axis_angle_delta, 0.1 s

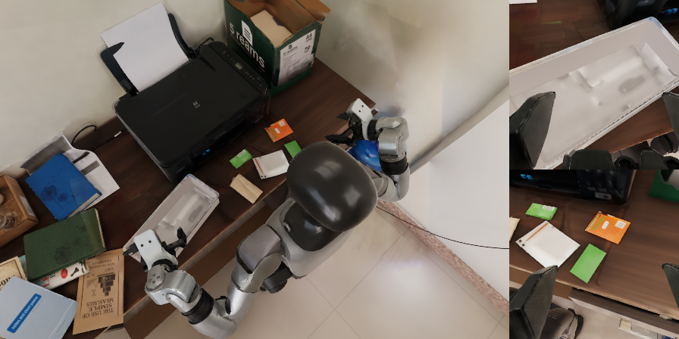R 174 -269 185, 75 34 -58, 40 -92 -2, 81. L 189 304 146, 74 -26 -62, -22 -97 14, 81. Camera -69 200 896, 34 -25 -91, -58 -81 0

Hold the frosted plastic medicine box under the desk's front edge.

left position: 1.0 1.6 -1.3; rotation: -0.39 0.66 0.64 7.8
